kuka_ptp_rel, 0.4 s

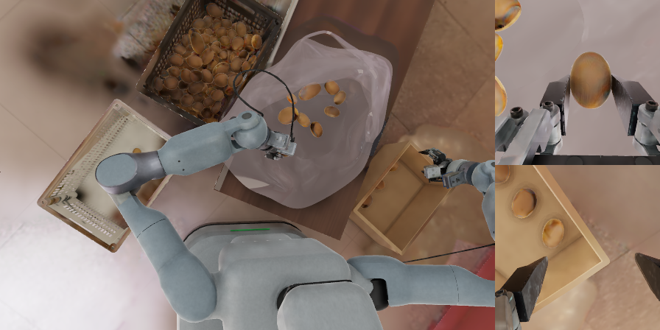R joints -72 -27 -13 84 6 33 -25, 301 -655 344, 17 3 -98, 95 28 17, 78. L joints -5 -57 51 -104 -28 42 55, 345 -98 370, -17 -54 -83, -96 29 0, 34. Camera 308 200 1468, -1 -15 -99, -2 -99 15

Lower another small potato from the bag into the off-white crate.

R: PTP_REL {A1 -0.72, A2 -3.56, A3 6.92, A4 7.13, A5 6.74, A6 -3.57, A7 -7.23}
R: GRIP(79.3)
L: PTP_REL {A1 -17.47, A2 17.69, A3 18.08, A4 -12.16, A5 -15.86, A6 0.10, A7 -10.55}
L: GRIP(0.0)
